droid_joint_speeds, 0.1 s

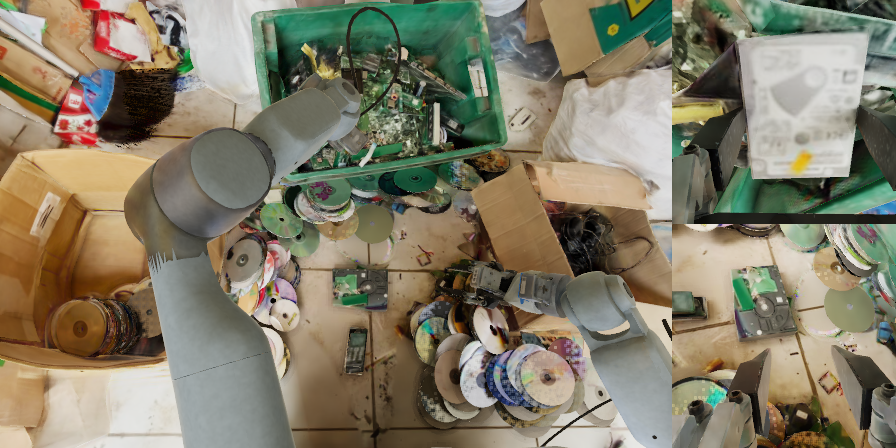R joints -71 51 21 114 -16 -23 -60, 385 -136 253, 34 54 -77, 94 -26 24, 41. L joints -34 -74 106 -59 -12 10 36, 740 154 305, 51 6 -86, -68 64 -36, 67. Camera 148 196 1158, 37 -9 -92, -4 -100 9

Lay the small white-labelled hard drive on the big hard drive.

[0.00, 0.00, 0.00, 0.00, 0.00, 0.00, 0.00, 0.59, -0.09, 0.05, 0.01, -0.17, 0.00, 0.09, 0.02, 0.74]
